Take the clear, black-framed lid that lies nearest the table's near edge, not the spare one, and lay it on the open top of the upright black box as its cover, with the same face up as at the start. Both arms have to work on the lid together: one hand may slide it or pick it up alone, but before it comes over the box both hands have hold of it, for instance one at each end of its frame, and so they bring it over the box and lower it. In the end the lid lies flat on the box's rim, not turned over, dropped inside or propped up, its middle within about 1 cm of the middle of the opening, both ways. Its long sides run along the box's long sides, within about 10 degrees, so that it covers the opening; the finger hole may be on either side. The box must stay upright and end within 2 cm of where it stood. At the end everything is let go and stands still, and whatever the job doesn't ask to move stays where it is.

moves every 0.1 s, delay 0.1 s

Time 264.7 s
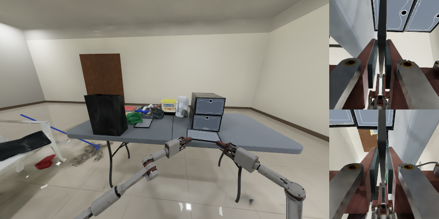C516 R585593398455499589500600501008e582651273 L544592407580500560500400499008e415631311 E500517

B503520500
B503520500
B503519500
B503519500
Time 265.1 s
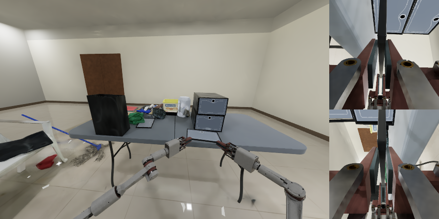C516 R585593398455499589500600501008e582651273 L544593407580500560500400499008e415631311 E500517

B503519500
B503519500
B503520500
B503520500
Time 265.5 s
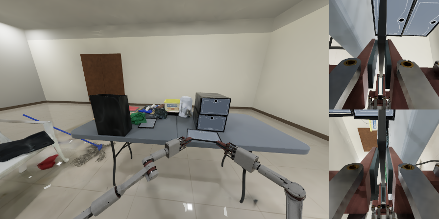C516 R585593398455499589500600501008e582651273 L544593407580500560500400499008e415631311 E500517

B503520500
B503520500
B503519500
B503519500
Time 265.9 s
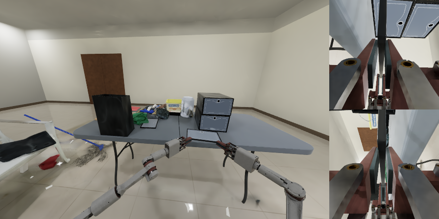C516 R585593398455499589500600501008e582651273 L544593407580500560500400499008e415631311 E500517

B503519500
B503520500
B503520500
B503520500
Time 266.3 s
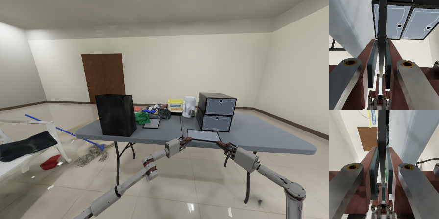C516 R585593398455499589500600501008e582651273 L544593407580500560500400499008e415631311 E500517

B503520500
B503519500
B503519500
B503519500
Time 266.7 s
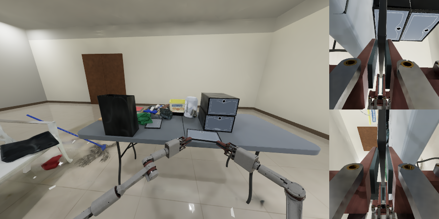C516 R585593398455499589500600501008e582651273 L544593407580500560500400499008e415631311 E500517

B503519500
B503520500
B503520500
B503520500
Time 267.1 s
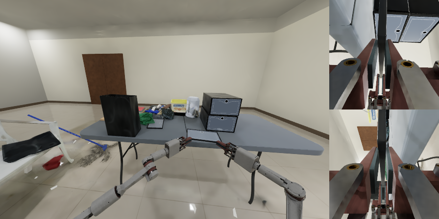C516 R585593398455499589500600501008e582651273 L544593407580500560500400499008e415631311 E500517

B503520500
B503520500
B503519500
B503519500
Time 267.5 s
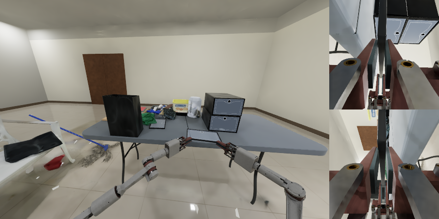C516 R585593398455499589500600501008e582651273 L544593407580500560500400499008e415631311 E500517

B503519500
B503520500
B503520500
B503520500
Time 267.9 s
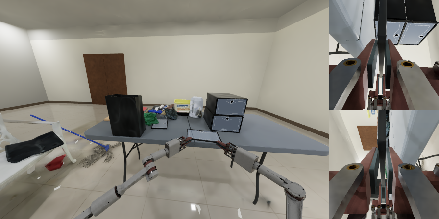C516 R585593398455499589500600501008e582651273 L544593407580500560500400499008e415631311 E500517

B503520500
B503519500
B503519500
B503519500
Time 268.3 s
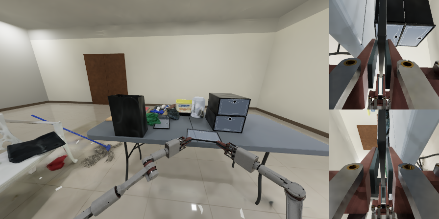C516 R585593398455500589500600501008e582651273 L544593407580500560500400499008e415631311 E500517

B503520500
B503520500
B503520500
B503520500
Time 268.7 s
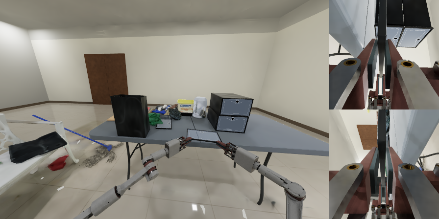C516 R585593398455500589500600501008e582651273 L544593407580500560500400499008e415631311 E500517

B503519500
B503519500
B503519500
B503520500
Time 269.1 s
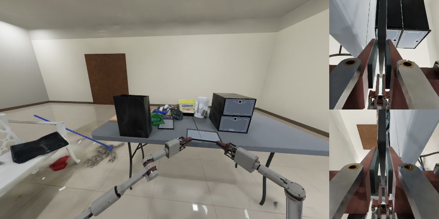C516 R585593398455500589500600501008e582651273 L544593407580500560500400499008e415631311 E500517

B503520500
B502515500
B502510500
B501505500
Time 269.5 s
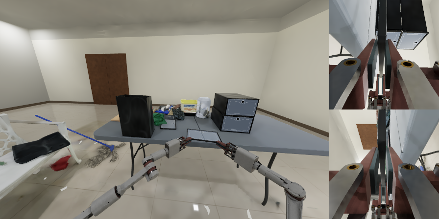C516 R585593398455500589500600501008e582651273 L544593407580500560500400499008e415631311 E500517

hold
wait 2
R493487502 L494486501
R487474503499499500492 L487472503499500500492
R479463505 L479462504
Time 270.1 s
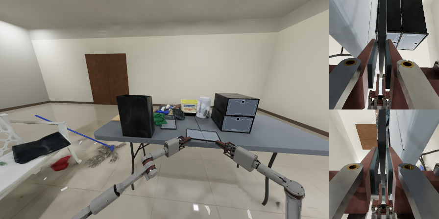C516 R583590398455501589499600499009e581649275 L542590408580501560501400501008e413629313 E500517

R473459508500499501492 L473458505500499500492
R470457509500498501492 L469456507500498500492e483481516
R469455509 L468456507500498500492e483479516
R468454508500498500492e498478535 L468455507499498500492
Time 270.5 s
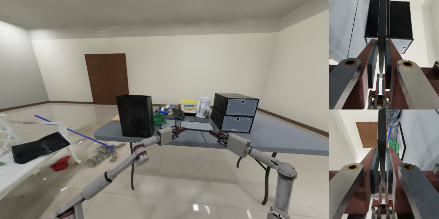C516 R572573402453501588499600498009e579643289 L530573410579502561501400502008e405620321 E500517

R467455508e500476535 L468454507
R468456508500498500492 L468454507500499500492
R468456508 L467455507500498501492e483471514
R468454509500498501492 L468455507500498501492e485472513
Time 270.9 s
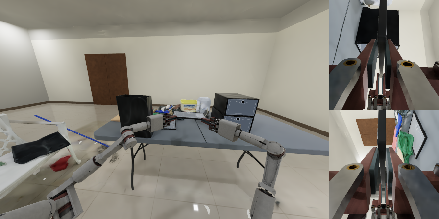C516 R558554406451502587498600497009e577632304 L516554413578503563502400503008e395608328 E500517

R467455508 L468455508499498500492
R467455508500498500492e499466530 L467455507
R467455508e503464529 L467454507500498500492
R468457508499499501492 L466456507
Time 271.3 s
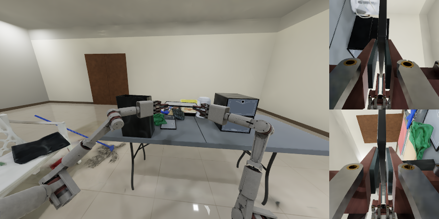C516 R544536410449502586498600496009e574617316 L502535417576505565502400504008e387594333 E500517

R466458507 L466457507500498500492e490473506
R474473504500498501492e499477514 L475474505e499488503
R484488502e507491508 L485487502
R488496503 L487494503
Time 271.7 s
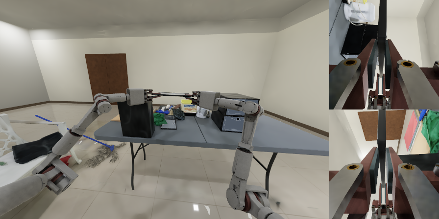C516 R533521413448502585497600496008e571605324 L491520418575504566502400503008e383585335 E500517

R488495502 L488494502
R487494502 L488494502e503501500
R487494502e504493505 L487494503e505503501
R489496501e507494505 L490494502499500500492
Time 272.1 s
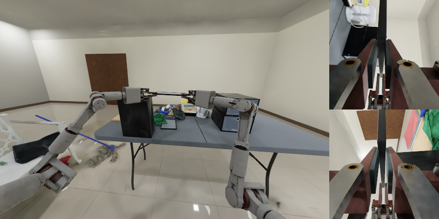C516 R527520414447502585497600495008e571603325 L485519420575505566503400504008e381584335 E500517

R490499502 L489497501
R487500502 L487499502
R485500502 L486500502e501507498
R485500502 L486500502e503508499
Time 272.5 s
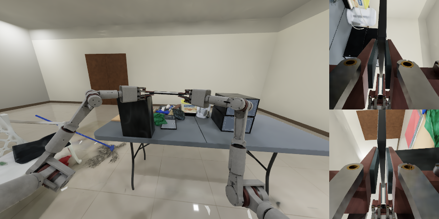C516 R522519415447503585497600495008e571602326 L480518421575506566503400505008e379584334 E500517

R486500502e501496502 L487499502
R486500502e503496503 L486500502
R486500502 L486500502
R486500501499499500493 L486500502
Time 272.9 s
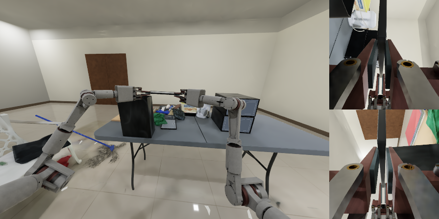C516 R516519416447503585497600495008e570601326 L474518422575506566503400505008e378585334 E500517

R486500501 L487500502e501505499
R486500502 L486499502e503505499
R486500502 L487499502500499499492
R486500502 L486500502
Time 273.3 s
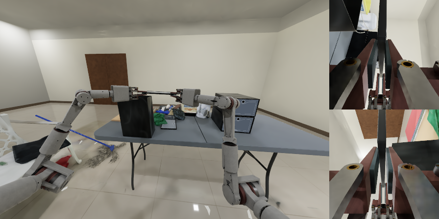C516 R510519417447503584497600494008e567600326 L468518423574506567503400505008e377587333 E500517

R485500502e501497502 L486500502
R485501501e499498501 L486500502
R492500500 L492500501
R492500501 L492500501
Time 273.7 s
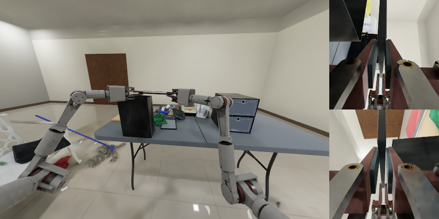C516 R505519418447503585497600494008e566599326 L463518424574506567503400505008e374587332 E500517

R488500502 L488500502e501502499
R485501502 L486500502e501502500
R485500501 L487499502
R485500501 L487500502
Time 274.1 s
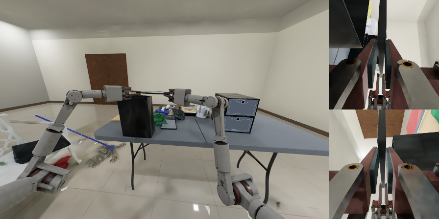C516 R500519419447503585497600494008e561598324 L458518424574506567503400506009e373588331 E500517

R485500501 L486500502
R485500501 L486500502
R491500500 L492500501
R491501500 L492500501
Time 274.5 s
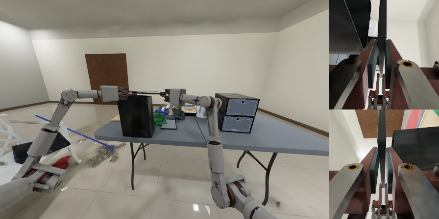C516 R494519420447503585497600494008e554597322 L452518425574506567503400506008e370588330 E500517

R488501502 L488500502e500500500
R486500502 L487500502499499500492e500500500
R485500501 L487499502
R484500501 L486499502
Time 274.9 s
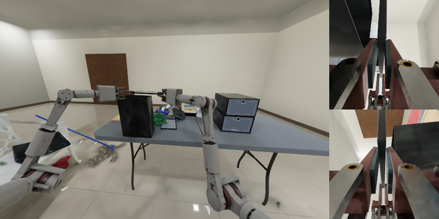C516 R490519421447503585497600494008e549596319 L447518426574506568503400506008e369588329 E500517

R484500501 L486500502
R486500501499499500493 L486500502
R492499501 L492499501
R492500501 L492499501
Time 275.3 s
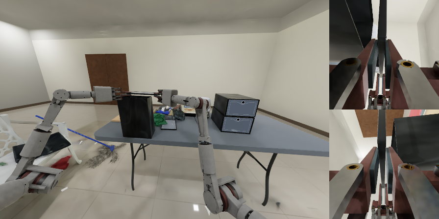C516 R484521422446504584497600494008e546596318 L442520427573506568503400506008e366588328 E500517

R488500501 L488499502
R485500502 L486500502
R486499502 L486499502e499498497
R486500502 L487499502e499498498
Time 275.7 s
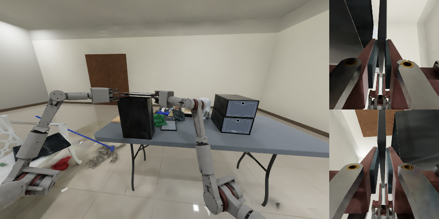C516 R479523423446503584497600494008e545596318 L437521428573506568503400506008e364589326 E500517

R486500502 L487499502
R488500501 L488499502
R492500501 L492499501
R492500501 L493500501
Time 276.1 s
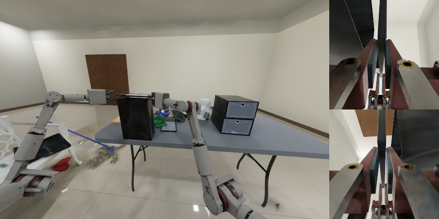C516 R474525424446503584497600494008e545597318 L432524429573506568503400506008e363591325 E500517

R491499501 L491500501
R491500501 L491499501
R492499501 L493498501
R493500501 L494500501
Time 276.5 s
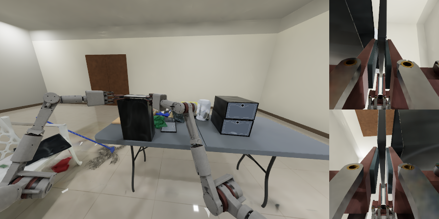C516 R470527424446503584497600494008e545597317 L428526429573506568503400506008e362592324 E500517

R494499501 L494500501
R494500501 L494500501
R494500501 L495499501
R495500500 L496499501
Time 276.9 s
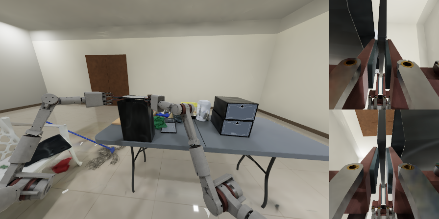C516 R468529425446503584497600494008e545597317 L426528430573506568503400506008e361593323 E500517

R496499500 L496499500
R496500500 L496500500
R496500501499499500493 L496500501
R496499501 L497499501
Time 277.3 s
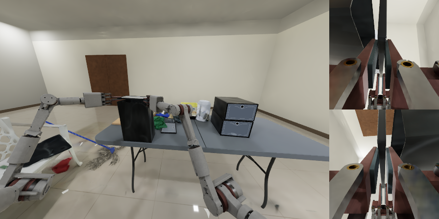C516 R466530425446503584497600494008e545597317 L424529430573506568503400506008e360593322 E500517

R496499500 L497499500
R496500500 L496499500
R496499501 L496499501
R496499501 L497499501
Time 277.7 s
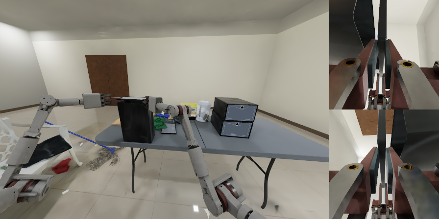C516 R465531425445504584497600494008e546597317 L423530430573506568503400506008e360594322 E500517

R496500500 L497500500
R496500500 L497500500
R497500500 L497500500
hold
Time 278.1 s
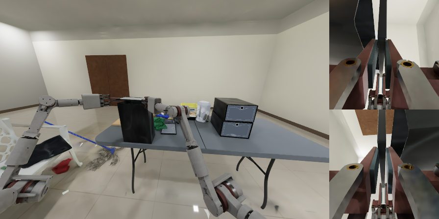C516 R463532425445504584497600494008e546597317 L421531430573506568503400506008e359594321 E500517

hold
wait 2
R498506499 L499505499500499501492
R497511497500499500493 L499511498
R497511497e512508503 L499512498500499500492
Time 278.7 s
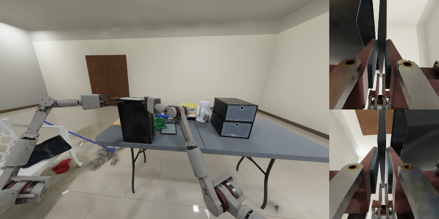C516 R463533425445503584497600494008e546598317 L420532430573506568503400506008e359595321 E500517

R498509499e514505506 L499509499
R499506500 L500506499
R499504499 L500504500
R499504499 L500504500
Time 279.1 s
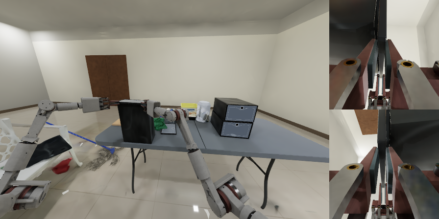C516 R462537425445504583497600494008e549600318 L420536430572506569503400506008e359599319 E500517

R500502500e508501504 L501502499
Re508499505
R500501500500500500519 L500500500500500500518
R499500500500500500519 L500499500500500500518
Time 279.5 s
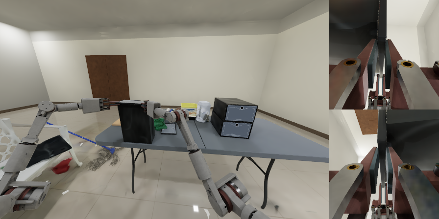C516 R462538425445503583497600494010e551601319 L420537429572506569503400506009e359599318 E500517

R500500500500500500515 L501500500500500500514
hold
hold
hold
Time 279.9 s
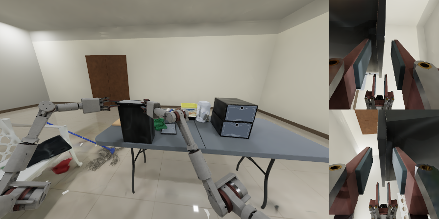C516 R461538424444503583496600494025e551601319 L420536429572506569503400506024e359599318 E500517

hold
R499499494 L499498495
R499498490 L499498490
R499497489 L499499489
R499499494e507500504 L499499494
R500491498e508492509 L500490499
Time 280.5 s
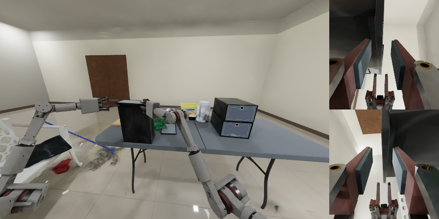C516 R461537421444503583496600493025e550601318 L421536426572506569503400506024e358600318 E500517

R502482501 L500482500
R501487503 L500487502
R499497503 L500497504
R500499503 L500500504
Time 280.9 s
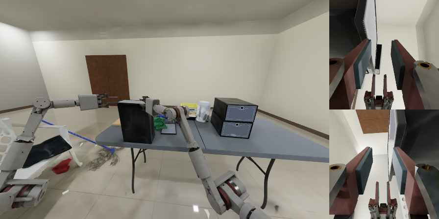C516 R461532421444503583496600494025e549598319 L420531426572506569503400506024e357597319 E500517

R500500504 L501500504
R500500504 L501500504
R501500503 L500500504
R500500502 L500499503
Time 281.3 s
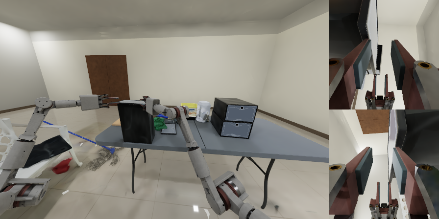C516 R461532423444503583496600494025e548598319 L420532428572506569503400506024e358596320 E500517

R500500503 L501500502
R500500503 L501500503
R500500503 L500500504
R500500503 L500499503
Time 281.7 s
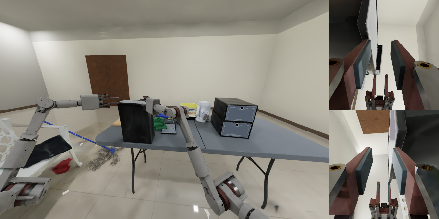C516 R461533424444503583496600494025e548598319 L421532429572506569503400506024e358596320 E500517

R500499503 L500500503
R501500503 L500500503
R500500503 L500500503
R500500503 L500500503
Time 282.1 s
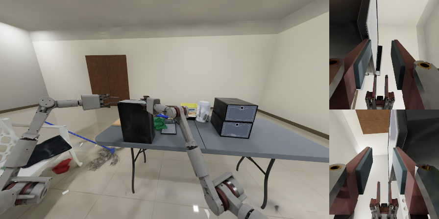C516 R461532425444503583496600494025e547597318 L420532430572506569503400506024e359596321 E500517

hold
hold
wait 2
R503496494 L497495495
R506491489 L494490489
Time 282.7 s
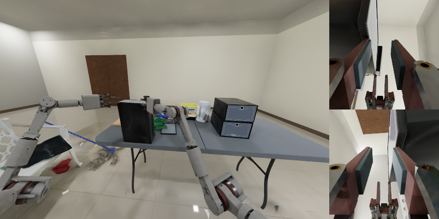C516 R462533425444503583497600494025e547597318 L421532430572506569503400506024e359595321 E500517

R511485485501499500527 L487485487500500500527
R517482483501499500527 L481482487500500500527
R519481484500500500540 L479480487501499500540
R519480484500501500530 L479479487501499500529
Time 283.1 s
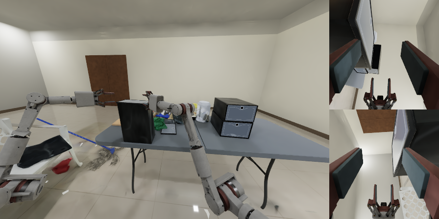C516 R467527419444503583497600494054e547598318 L415525425572506569503400506054e355592320 E500517

R511488491500500500519 L488488493500500500518
R502497497500500500506 L496496498
hold
hold
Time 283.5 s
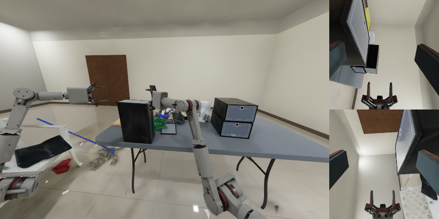C516 R471523415444503583497600494077e546597318 L410520422572506569503400505077e352589319 E500517

hold
hold
hold
hold
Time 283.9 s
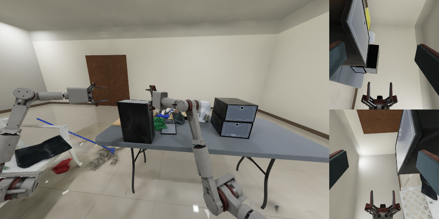C516 R471523415444503583497600494077e546597318 L410520422572506569503400505077e352589319 E500517

hold
hold
hold
hold
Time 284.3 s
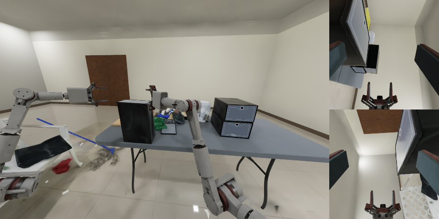C516 R471523415444503583497600494077e546597318 L410520422572506569503400505077e352589319 E500517

hold
hold
hold
hold
